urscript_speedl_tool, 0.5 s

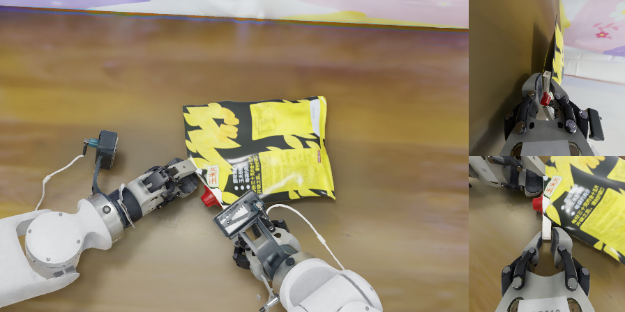R 11 1030 209, -48 63 61, 79 1 62, 16. L -69 1022 298, 76 29 58, 23 -96 18, 12. Camera 1055, 0 96 30, 100 0 0

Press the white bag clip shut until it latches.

speedl(in_tool([-0.001, -0.002, -0.001, 0.00, 0.00, 0.00]), a=5) # right
rq_move(199) # right
speedl(in_tool([-0.002, 0.000, 0.000, 0.00, 0.00, 0.00]), a=5) # left
rq_move(198) # left
